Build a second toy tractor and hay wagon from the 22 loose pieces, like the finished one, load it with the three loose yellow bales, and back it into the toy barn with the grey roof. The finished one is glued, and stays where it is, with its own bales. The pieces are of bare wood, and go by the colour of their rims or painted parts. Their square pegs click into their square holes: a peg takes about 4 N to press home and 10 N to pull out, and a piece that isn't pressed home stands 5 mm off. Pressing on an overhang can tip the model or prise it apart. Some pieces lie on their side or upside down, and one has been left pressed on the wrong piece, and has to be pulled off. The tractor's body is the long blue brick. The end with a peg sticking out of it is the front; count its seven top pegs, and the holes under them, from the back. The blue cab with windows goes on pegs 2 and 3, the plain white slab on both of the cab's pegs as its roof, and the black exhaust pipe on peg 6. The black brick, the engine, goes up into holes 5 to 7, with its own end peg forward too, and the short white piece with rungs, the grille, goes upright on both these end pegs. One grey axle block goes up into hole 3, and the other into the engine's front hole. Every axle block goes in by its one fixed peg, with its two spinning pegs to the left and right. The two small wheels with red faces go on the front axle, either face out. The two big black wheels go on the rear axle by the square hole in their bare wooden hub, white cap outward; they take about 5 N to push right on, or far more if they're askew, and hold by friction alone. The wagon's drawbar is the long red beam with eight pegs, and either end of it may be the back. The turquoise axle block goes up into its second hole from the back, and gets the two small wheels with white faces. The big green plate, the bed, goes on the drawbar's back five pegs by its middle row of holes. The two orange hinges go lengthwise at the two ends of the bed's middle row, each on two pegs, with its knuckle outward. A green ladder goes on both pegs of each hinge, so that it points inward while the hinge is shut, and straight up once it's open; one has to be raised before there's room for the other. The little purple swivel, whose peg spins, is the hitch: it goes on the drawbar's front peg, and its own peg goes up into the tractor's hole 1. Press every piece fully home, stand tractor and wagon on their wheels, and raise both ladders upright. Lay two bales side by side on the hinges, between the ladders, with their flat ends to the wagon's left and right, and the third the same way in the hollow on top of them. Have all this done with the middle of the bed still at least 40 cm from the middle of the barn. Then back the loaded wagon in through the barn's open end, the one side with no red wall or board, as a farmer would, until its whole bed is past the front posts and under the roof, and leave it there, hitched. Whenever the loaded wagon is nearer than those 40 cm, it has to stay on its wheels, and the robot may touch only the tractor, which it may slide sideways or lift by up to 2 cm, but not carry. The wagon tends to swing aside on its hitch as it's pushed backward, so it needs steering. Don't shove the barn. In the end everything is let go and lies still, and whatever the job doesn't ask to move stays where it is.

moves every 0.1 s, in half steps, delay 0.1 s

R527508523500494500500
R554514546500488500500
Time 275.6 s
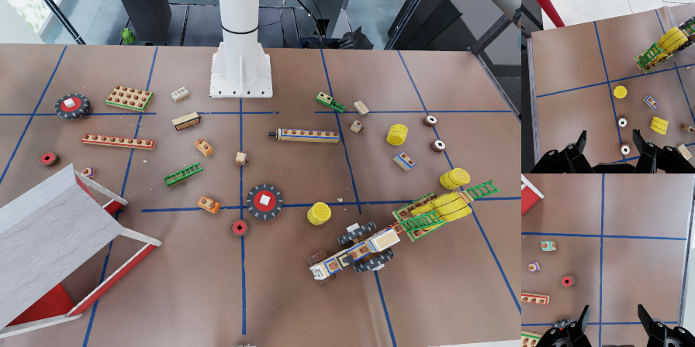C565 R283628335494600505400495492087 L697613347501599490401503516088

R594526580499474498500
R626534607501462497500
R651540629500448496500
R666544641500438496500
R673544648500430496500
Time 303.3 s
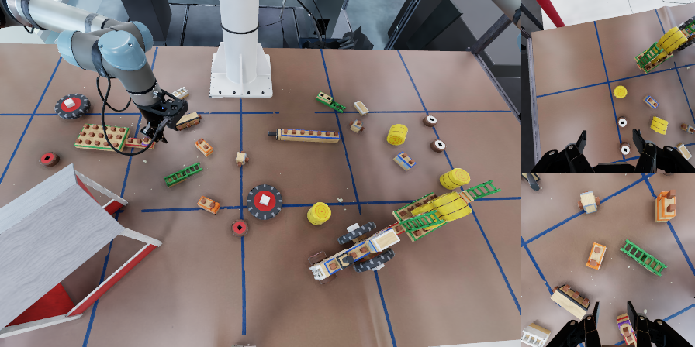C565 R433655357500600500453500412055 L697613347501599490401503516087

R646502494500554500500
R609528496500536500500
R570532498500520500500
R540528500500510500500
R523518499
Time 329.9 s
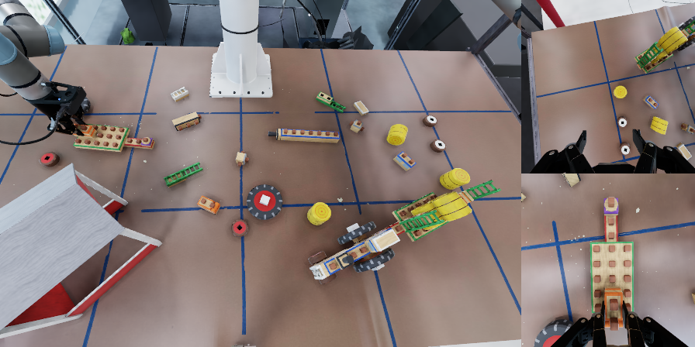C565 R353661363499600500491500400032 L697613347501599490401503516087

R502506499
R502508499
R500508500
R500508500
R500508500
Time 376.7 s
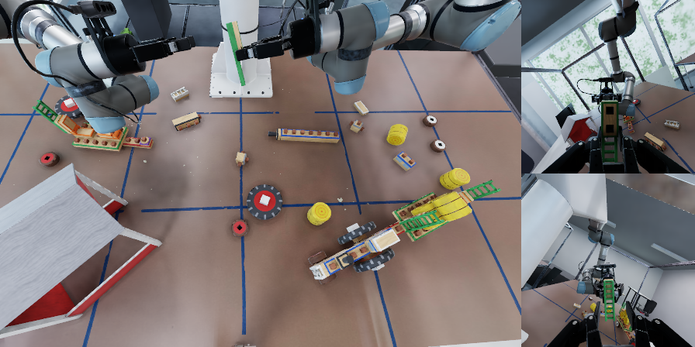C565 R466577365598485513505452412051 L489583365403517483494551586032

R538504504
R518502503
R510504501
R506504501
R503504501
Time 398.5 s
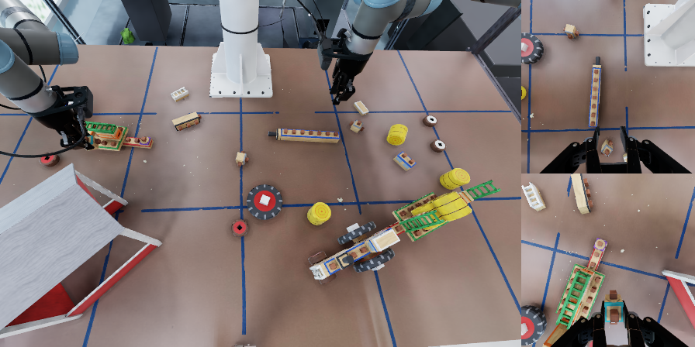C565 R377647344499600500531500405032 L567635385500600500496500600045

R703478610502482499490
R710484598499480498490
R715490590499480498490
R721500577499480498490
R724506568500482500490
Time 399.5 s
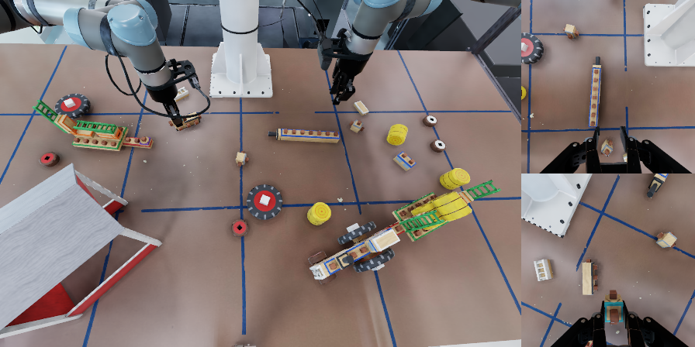C565 R440649365500600500548500412032 L567635385500600500496500600045

R574604367502488499490
R540602381500492500490
R520600402
R510574434
R505550459
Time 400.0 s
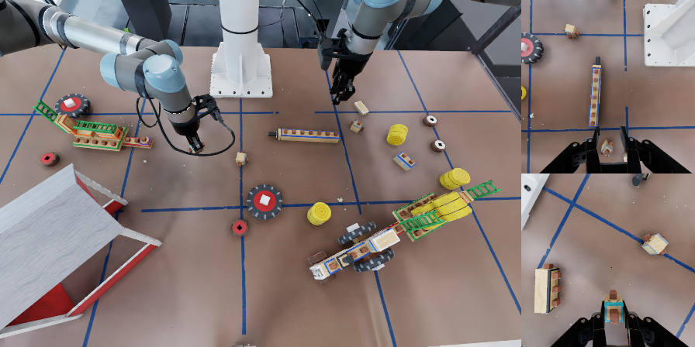C565 R451664348500600500553500415032 L567635385500600500496500600045

R502528477
R501514487
R500506493
R500502496
hold
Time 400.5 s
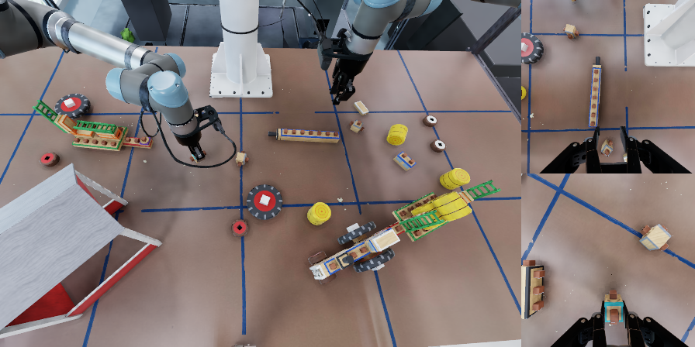C565 R451669345500600500553500415032 L567635385500600500496500600045

hold
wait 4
R501502502
R498510501
R498516501
R498522501
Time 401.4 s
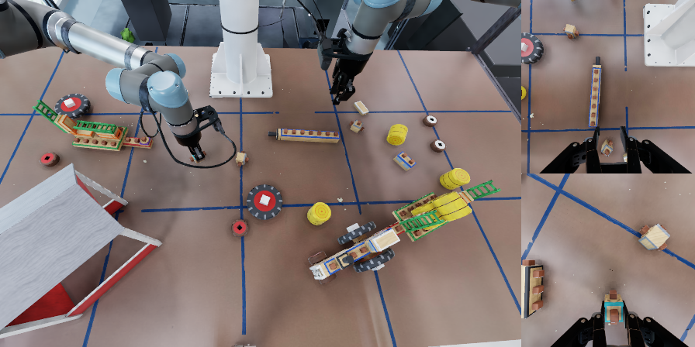C565 R452669344500600500553500415032 L567635385500600500496500600045

R498520501
R498516501
R498512501502500499524
R498508501502500499524
R498506501502500499524
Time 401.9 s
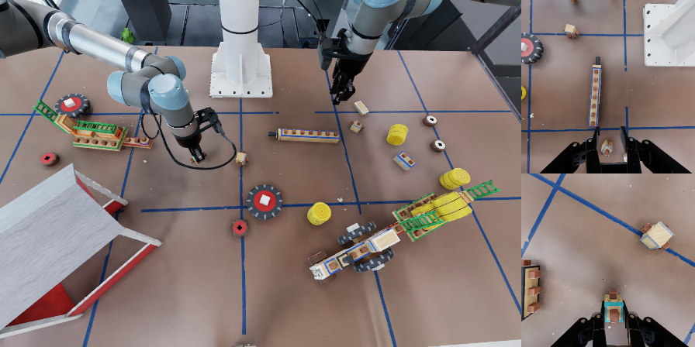C565 R452671344500600500553500415032 L567635385500600500496500600045

R498506501500500500524
R497504499500502500513
hold
hold
hold
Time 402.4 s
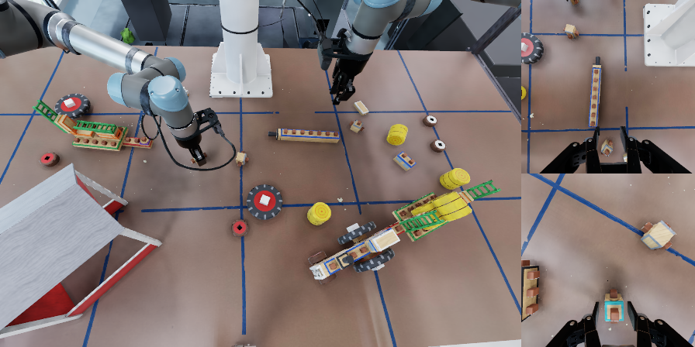C565 R451671344501600500553500415055 L567635385500600500496500600045

hold
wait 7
R496462500500502500500 L474510481500502504492
R491426501500504500500 L446520461500504512492
R444392498500538500500 L405538430502508525492
R400370495501570502500 L373550406502512537490
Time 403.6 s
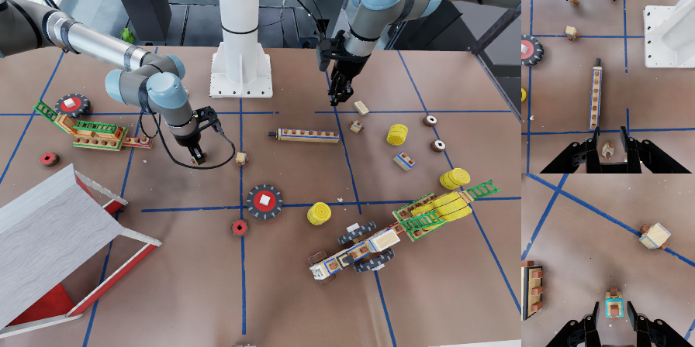C565 R451668345501600500552500414055 L565636383498600500497500600042

R358362494501608502500 L348558389504516550500
R331360492501638502500 L333562377504520559500
R325366494500644500500 L324564370506524565500
R328374494500642500500 L322564367507526569500
R348390496500618500500 L322564367507526569500
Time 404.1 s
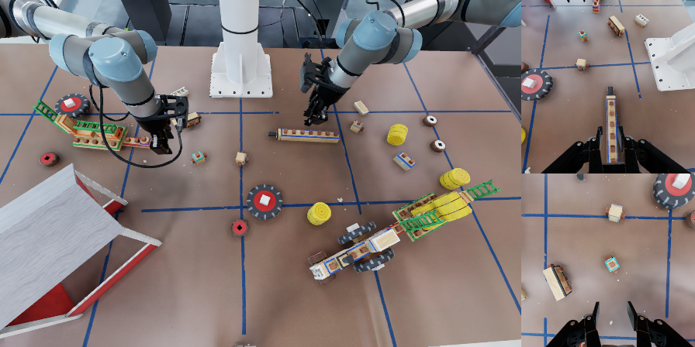C565 R434650344500600500508500400055 L545644369476597503504498600035

R367406497500594500500 L325562368505524568500
R408434497500562500500 L336560377504520559500
R440458498500538500500 L345558388504518550500
R468476499500520500500 L369560418502514537500
R483488499500510500500 L390562443502510525500
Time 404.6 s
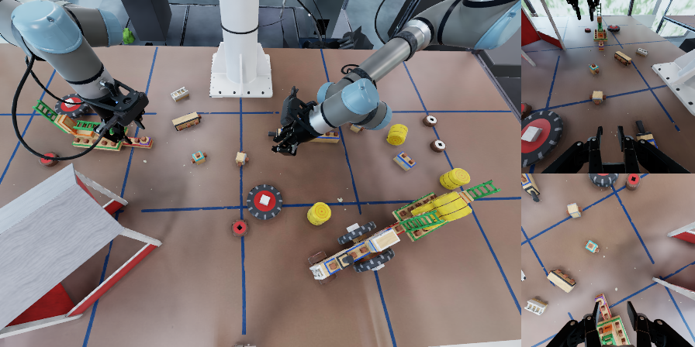C565 R413635343500600500456500410055 L516655348444582511518499598035

R493494500 L425548468500506514500
R496498500 L451534484500502507500
L473520496
L485510498
L493504500
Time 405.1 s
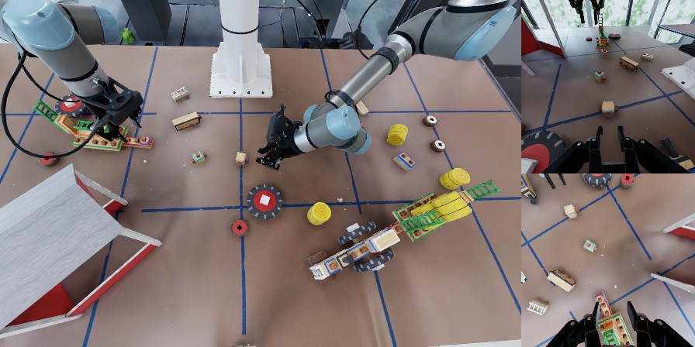C565 R412634343500600500453500412055 L505662342438577513521501598035

L496502500
hold
hold
hold
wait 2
L482522505500500500489
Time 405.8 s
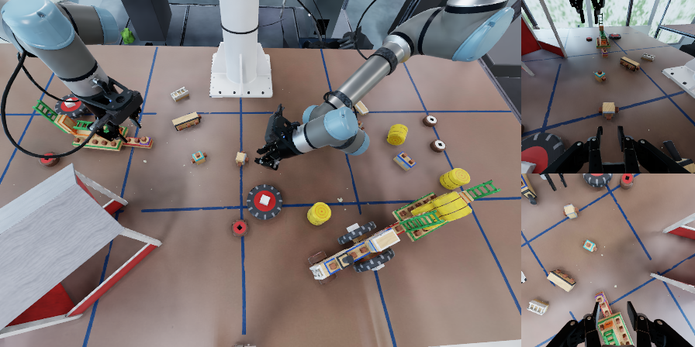C565 R412634343500600500453500412055 L504662342438577513520501598035

L463546509500500500489
L453558511500500500489
L448562512
L458552508500500500492
L468538506500500500494
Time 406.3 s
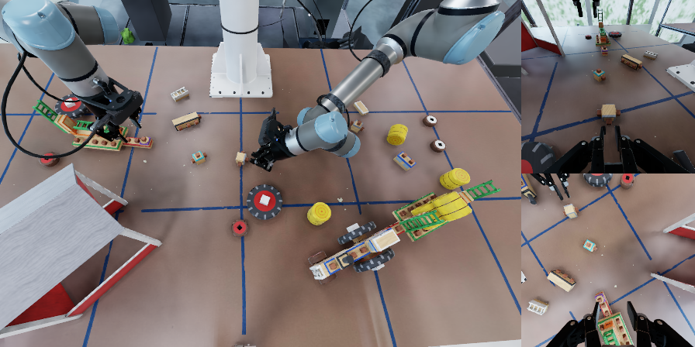C565 R412634343500600500453500411055 L499668344438577513520501598024

L479524504500500500494
L488514503500500500494
L494508502500500500487
L498504501500500500488
L500502500500500500488
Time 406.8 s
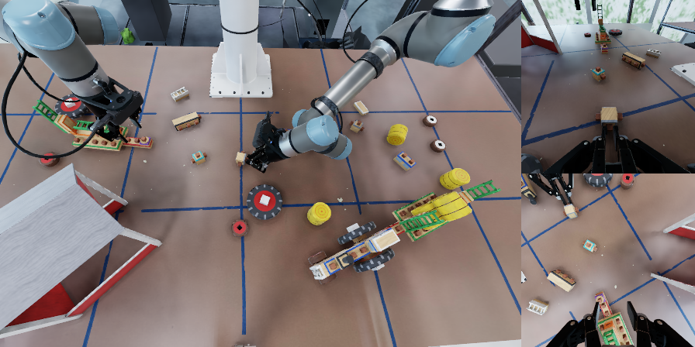C565 R412634343500600500453500411055 L496672344438577513520500598018

L500500500500500500488
L500500500500500500493
L502500499500500500493
L502500499500500500493
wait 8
L509468499501500497490
L516436499
L551428498498498475490
